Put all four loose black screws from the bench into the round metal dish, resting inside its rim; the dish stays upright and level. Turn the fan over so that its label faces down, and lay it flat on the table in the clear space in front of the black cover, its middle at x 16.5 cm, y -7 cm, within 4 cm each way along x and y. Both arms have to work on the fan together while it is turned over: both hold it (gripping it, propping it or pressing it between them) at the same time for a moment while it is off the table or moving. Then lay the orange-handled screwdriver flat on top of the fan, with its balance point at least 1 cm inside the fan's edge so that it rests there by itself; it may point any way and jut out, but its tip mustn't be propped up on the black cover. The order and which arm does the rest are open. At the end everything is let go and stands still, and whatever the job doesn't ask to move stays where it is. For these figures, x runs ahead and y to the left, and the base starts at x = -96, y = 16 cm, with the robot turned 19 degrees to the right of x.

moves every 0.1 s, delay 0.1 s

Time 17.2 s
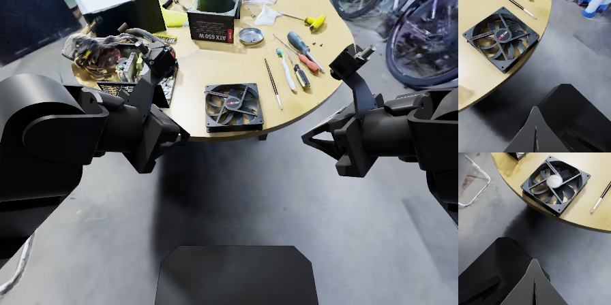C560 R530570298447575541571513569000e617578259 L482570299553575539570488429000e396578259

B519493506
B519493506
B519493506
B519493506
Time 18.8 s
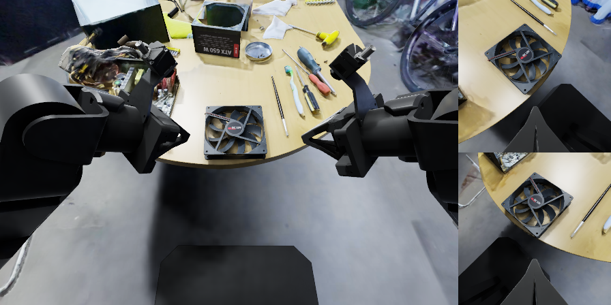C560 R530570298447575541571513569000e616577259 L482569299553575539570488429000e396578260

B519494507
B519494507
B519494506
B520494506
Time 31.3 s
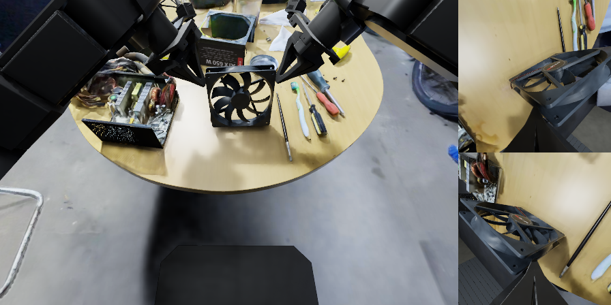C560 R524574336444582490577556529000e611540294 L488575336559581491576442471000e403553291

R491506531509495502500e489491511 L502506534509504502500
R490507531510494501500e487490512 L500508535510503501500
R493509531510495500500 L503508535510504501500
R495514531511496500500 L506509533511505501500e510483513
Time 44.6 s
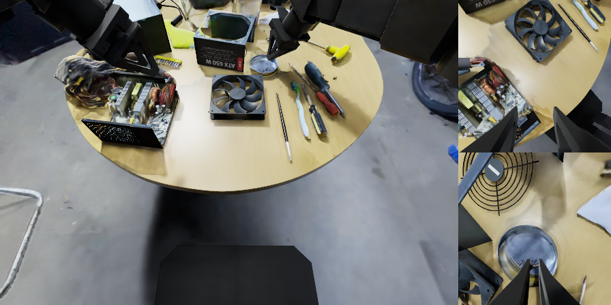C560 R528596384462591517583525549010e582526311 L465561327545588517569477431039e379521274

R493500504
R494500505
R494499504
R494499503501500502490
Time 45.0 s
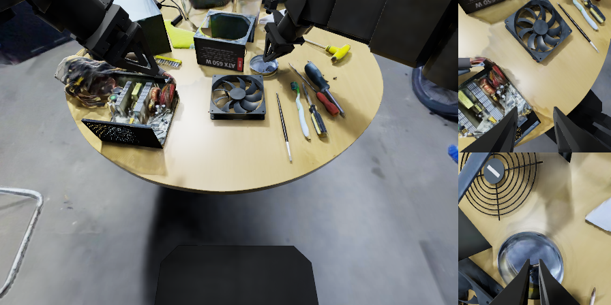C560 R526599385462591516583526549010e579528312 L465561327545588517569477431039e379521274

R495497503
R498495502
R498494502
R498493502
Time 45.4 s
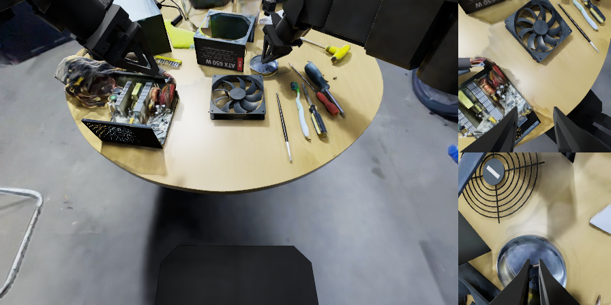C560 R525600385461591517583526549010e578529312 L465561327545588517569477431039e379521274

R498493502
R498493502
R498495501
R499496501
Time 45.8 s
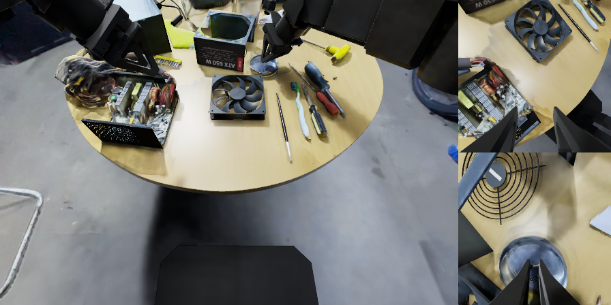C560 R525599385461590517583527549010e578529312 L465561327545588517569477431039e379521274

R500496501
R500498501
R500498501
R500498501
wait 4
R500498500500500500514
R500498500500500500512
R500496500500500500510
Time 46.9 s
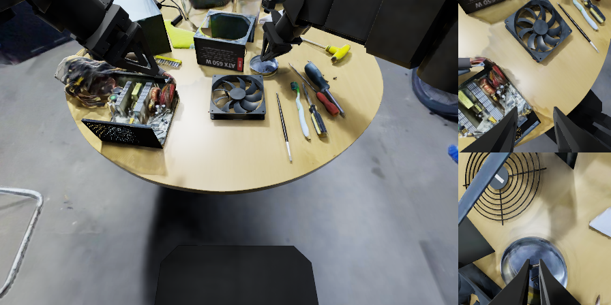C560 R524598386460590517583527549020e578528312 L465561327545588517569477431039e379521274

R501495500
R509487497
R516480494
R528483492499499496500
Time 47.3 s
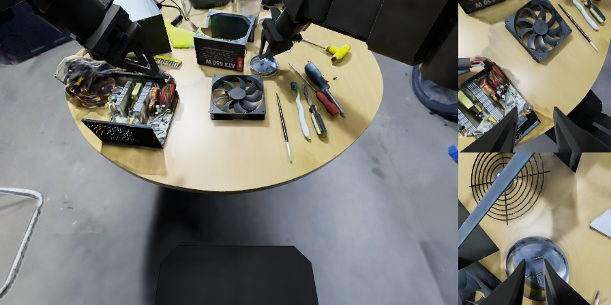C560 R525594384460590517582527551020e580526312 L465561327545588517569477432039e379521274

R537490491498499493500
R537497489497498492500
R538502487496498491500
R539502488496498491500
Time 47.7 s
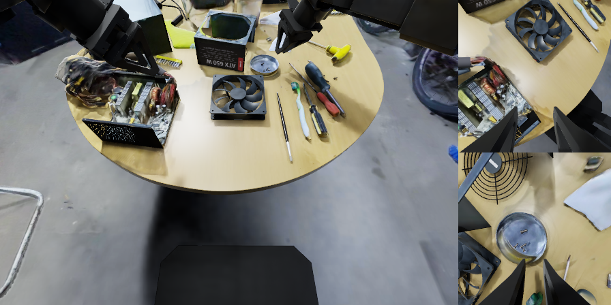C560 R538590382469594513583521551020e588522309 L465561327545588517569477431039e379521274

R539501488497498491500
R539500488497498491500e521497491
R540501487496498491500e520497491
R537500488496499493505
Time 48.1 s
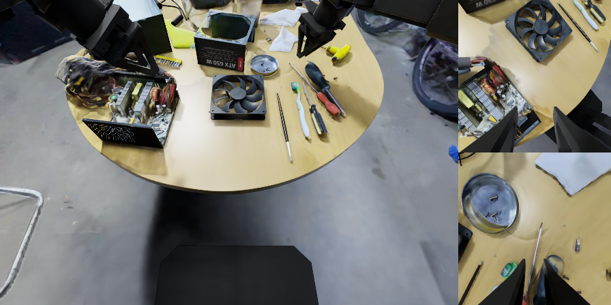C560 R552590378481598508584512554020e595519307 L465561327545588517569477431039e379521274

R537501487497498492505
R538499488497498491500
R538500487496498491500
R526502492498499494500
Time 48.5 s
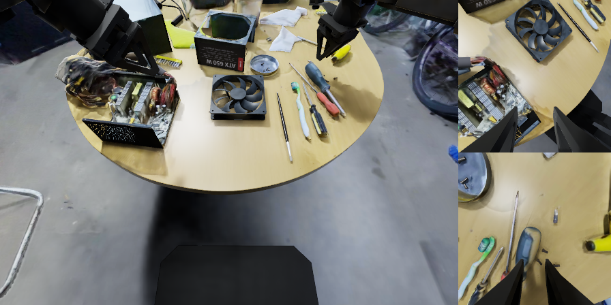C560 R563589374490599504583506556025e599517304 L465561327545588517569477431039e379521274

R522503492498499495500
R521504491498498495500
R524505491498500495500e505490497
R518504494498501497500e502489498
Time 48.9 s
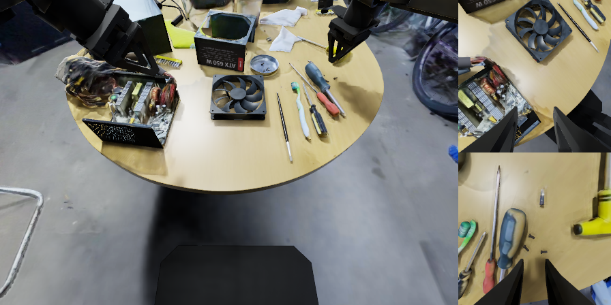C560 R572590372497600502582501557025e601516303 L465561327545588517569477431039e379521274

R511507496
R506511497
R506514496
R506516496
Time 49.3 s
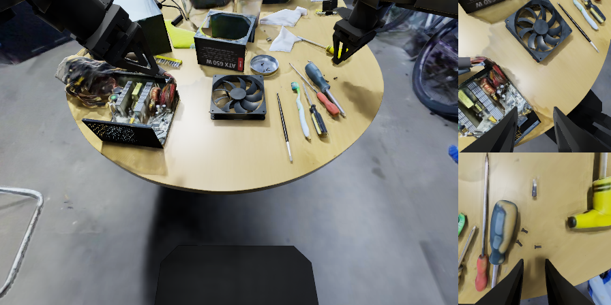C560 R573590372498600502581500558025e601514303 L465561327545588517569477431039e379521274

R506517495498501498500
R507517495e496502502
R506515496
R505511496
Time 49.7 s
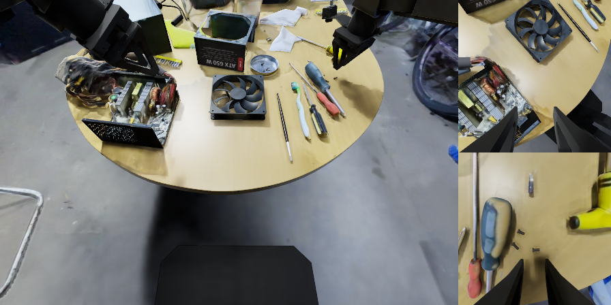C560 R575595370500600501582500557025e601515303 L465561327545588517569477431039e379521274

R501506499
R501506498
R500505498
R501505498
R501505498
R501504498
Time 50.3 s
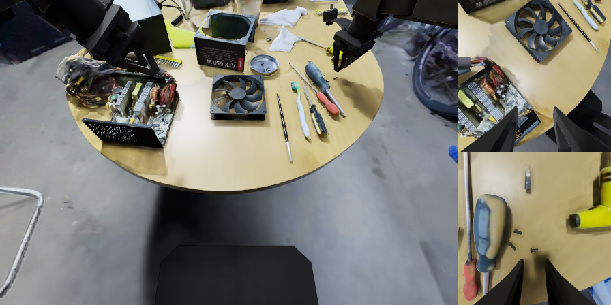C560 R576595371500600501582500557025e601515303 L465561327545588517569477431039e379521274

R500503498
R500503499
R499502499
hold
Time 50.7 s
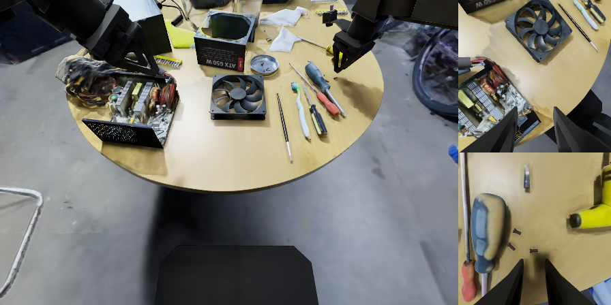C560 R576596370500600500582500557025e601515303 L465561327545588517569477431039e379521274

hold
hold
R501505498
R502509497
R503509496
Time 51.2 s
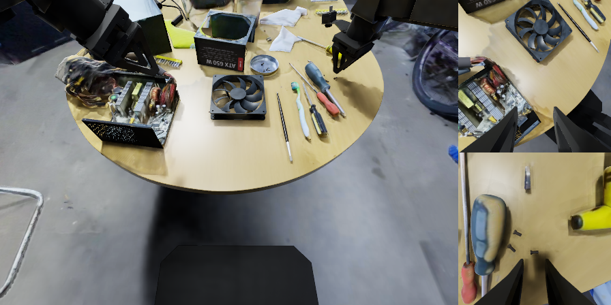C560 R575597370500600501582500557025e600516303 L465561327545588517569477431039e379521274

R503509497
R502507500
R503508500
R502506500
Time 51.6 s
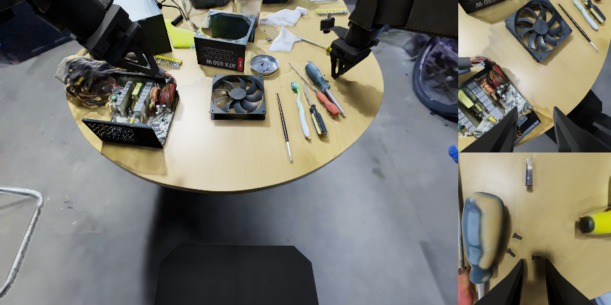C560 R576600370499600500582500557025e600517304 L465561327545588517569477431039e379521274

R501506500
R501506501
R502506500
R502504500
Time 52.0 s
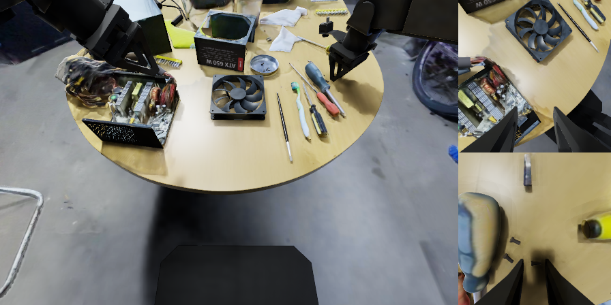C560 R576602370499600500582501557025e600519304 L465561327545588517569477431039e379521274

R502502501
R502502501
R502502500
R502502500
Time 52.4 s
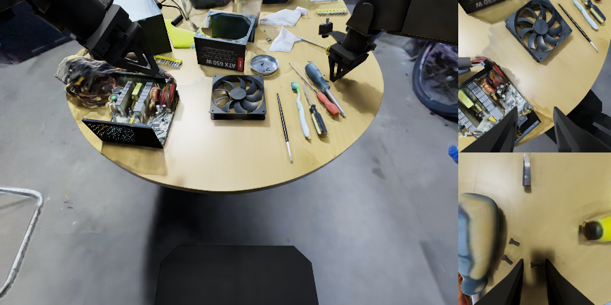C560 R576602370499600500582500557025e600519304 L465561327545588517569477431039e379521274

R502502499
R501502500
R501502499
R501502499
R501502499
R501502499
R501502499
R501502499
R501502499
R501501499500500500475
R501501499500500500475
R500501498499500500488
R500501498499500500491
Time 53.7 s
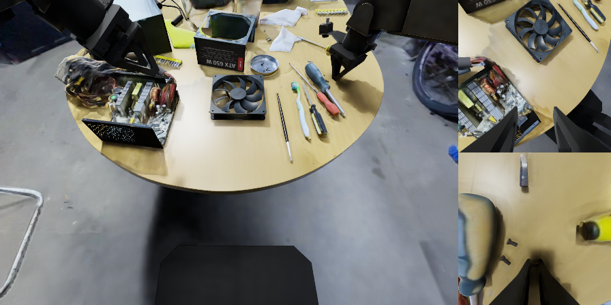C560 R576602370500600501582500557010e600519304 L465561327545588517569477431039e379521274

R500497499499500500491
R499494499499500500491
R500486499
R499479500
R494463503502500503491
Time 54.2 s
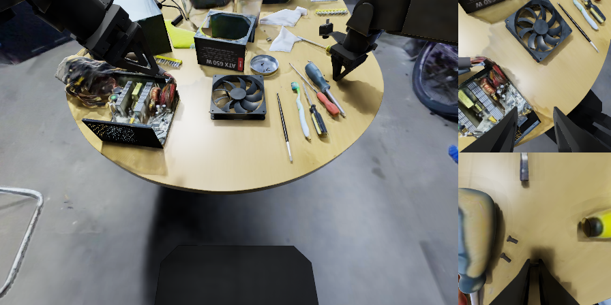C560 R576601369501600498582500558010e600517304 L465561327545588517569477431039e379521274

R491450506504501504491
R483463510505502506491
R472482512505502508491
R464497510504501507491
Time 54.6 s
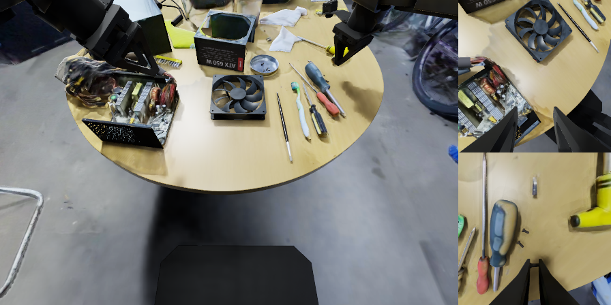C560 R572590371497600502583501555010e600513303 L465561327545588517569477431039e379521274

R458500510503501507491
R456498511504501508491
R459497513504501507491
R463498512503502507491
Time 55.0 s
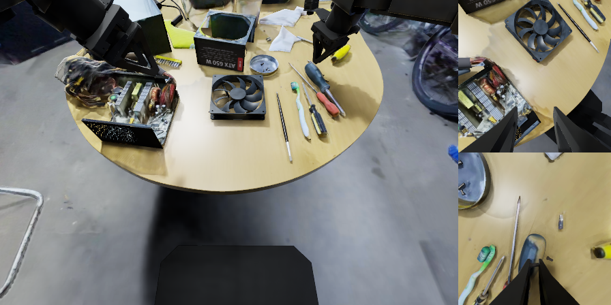C560 R557592375489599507584506554010e595515306 L465561327545588517569477431039e379521274

R463498513504503507491
R463498513504502508491
R463497512504502508491
R477496509502502505491
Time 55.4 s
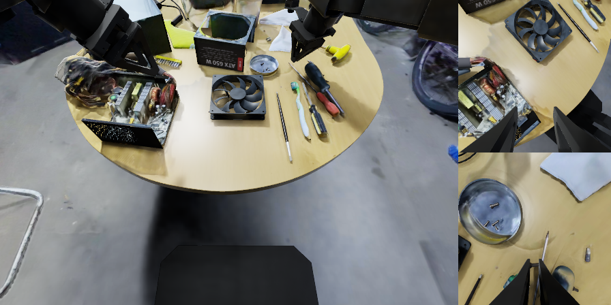C560 R543594379481597513585510552010e588518309 L465561327545588517569477431039e379521274

R480496507502501504491
R481495510503503505491
R478496509502502505491
R482496505501501504491
